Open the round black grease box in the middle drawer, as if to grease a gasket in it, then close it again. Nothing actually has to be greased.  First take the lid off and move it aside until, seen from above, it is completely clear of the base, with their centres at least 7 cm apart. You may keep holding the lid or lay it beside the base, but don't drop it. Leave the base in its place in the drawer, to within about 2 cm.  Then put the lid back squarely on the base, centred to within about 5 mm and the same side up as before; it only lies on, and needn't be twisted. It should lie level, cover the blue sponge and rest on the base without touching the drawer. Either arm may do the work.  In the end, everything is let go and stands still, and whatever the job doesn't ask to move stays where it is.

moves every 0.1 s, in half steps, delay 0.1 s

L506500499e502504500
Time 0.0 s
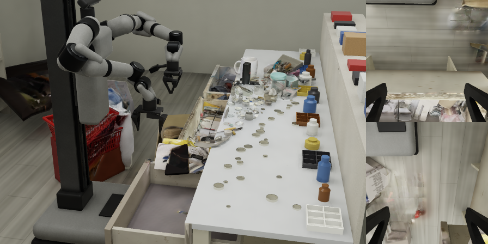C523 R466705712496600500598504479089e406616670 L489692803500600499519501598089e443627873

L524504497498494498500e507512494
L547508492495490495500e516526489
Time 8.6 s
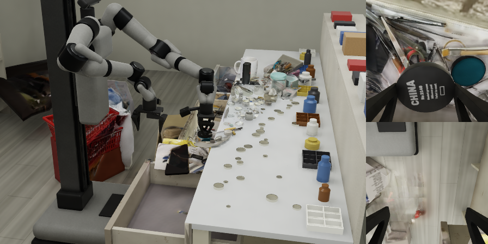C523 R466705712496600500598504479089e406616670 L524717732497600500498500600063e475643799

hold
hold
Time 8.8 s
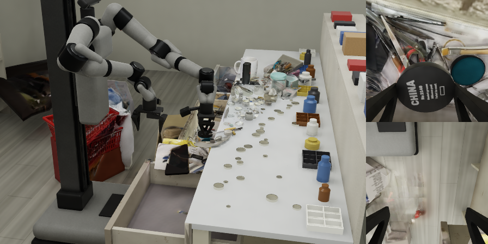C523 R466705712496600500598504479089e406616670 L524717732497600500497500600063e475643799

hold
hold
hold
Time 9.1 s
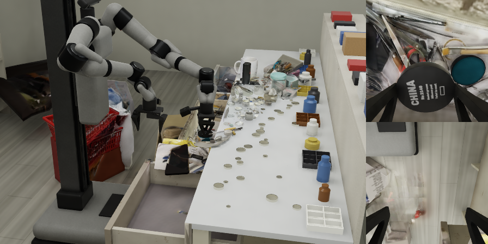C523 R466705712496600500598504479089e406616670 L524716732497600499497501600063e475643799

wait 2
L502506510
L504512522
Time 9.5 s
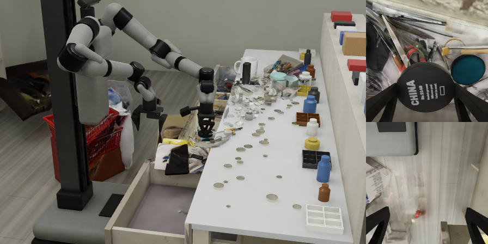C523 R466705712496600500598504479089e406616670 L524716732497600500497500600063e475643800

L506516529
L506516529
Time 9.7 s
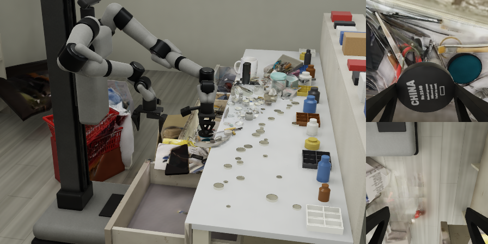C523 R466705712496600500598504479089e406616670 L525717734498600500497500600063e475643801

L501516526
L498516521e502494510
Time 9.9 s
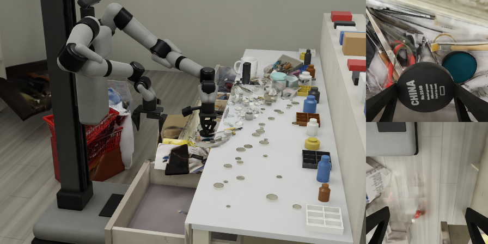C523 R466705712496600500598504479089e406616670 L526718738498600500496499600063e475643803

L500518520e502494508
L505514525
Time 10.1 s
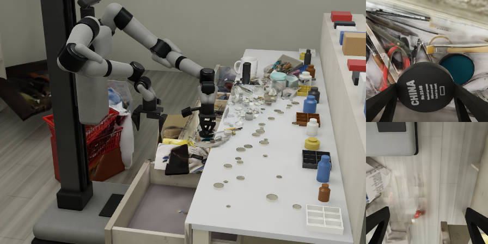C523 R466705712496600500598504479089e406616670 L525720739497600500497500600063e475643804

L508514529
L508516531
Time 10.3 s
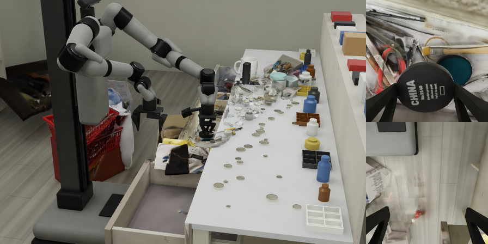C523 R466705712496600500598504479089e406616670 L526721741497600500497500600063e475643805

L505516525
L502516522
